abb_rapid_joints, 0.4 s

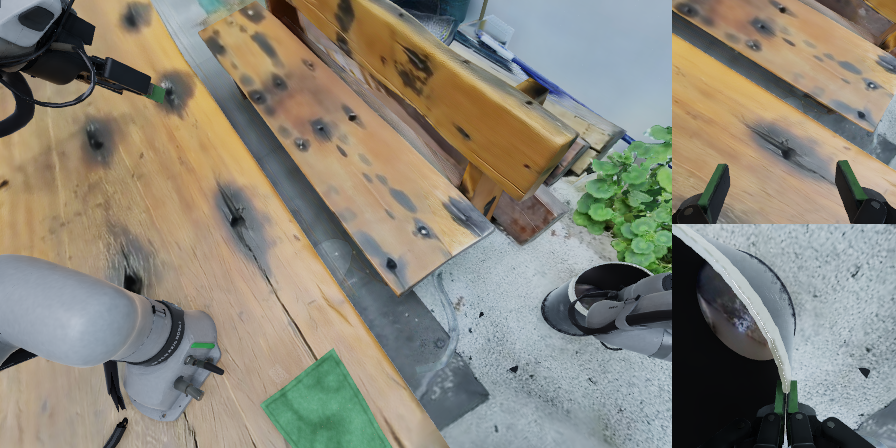R joints 3 96 -1 -83 1 182 92, 491 -458 277, 4 -1 -100, -100 -4 -4, 5. L joints 4 -62 6 -159 2 124 11, 345 526 1078, 45 -1 -89, -2 -100 0, 91. Camera 76 -6 1404, 36 33 -87, 38 -91 -19
T_ROB_R: MoveAbsJ [3.0,95.8,-0.7,-83.5,1.2,181.7,91.9], vmax, fine, tool0;
T_ROB_R: g_MoveTo 5.4;
T_ROB_L: MoveAbsJ [3.8,-62.3,5.9,-159.4,1.5,123.8,10.9], vmax, fine, tool0;
T_ROB_L: g_MoveTo 90.8;

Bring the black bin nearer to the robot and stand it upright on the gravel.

T_ROB_R: MoveAbsJ [3.2,95.2,-0.7,-87.4,1.4,185.1,91.9], vmax, fine, tool0;
T_ROB_R: g_MoveTo 0.0;
